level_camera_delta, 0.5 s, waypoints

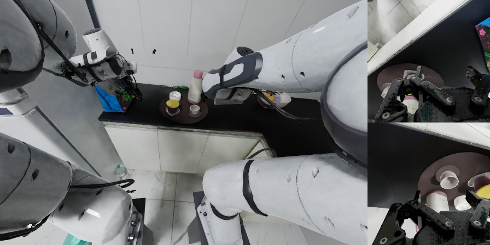R 190 428 619, -9 90 43, -98 0 -20, 88. L -243 440 620, 19 95 24, -79 0 61, 88. Camera 611, 5 71 71, 100 -7 0

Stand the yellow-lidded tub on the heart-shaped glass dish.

done
